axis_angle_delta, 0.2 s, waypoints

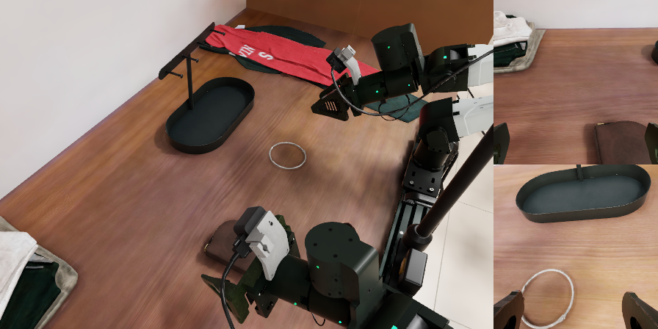R 252 -208 121, 84 16 -52, 7 -98 -19, 62. L 243 209 130, 95 -7 -30, -7 -100 2, 96. Camera 98 427 600, 32 -60 -73, -88 -47 0

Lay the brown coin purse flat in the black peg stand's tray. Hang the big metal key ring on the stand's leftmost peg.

right position: 1.2 0.4 -0.1; rotation: -0.37 0.92 0.11 9.2; gripper: 4.9
left position: 0.8 -1.4 0.6; rotation: -0.02 0.74 0.67 4.5
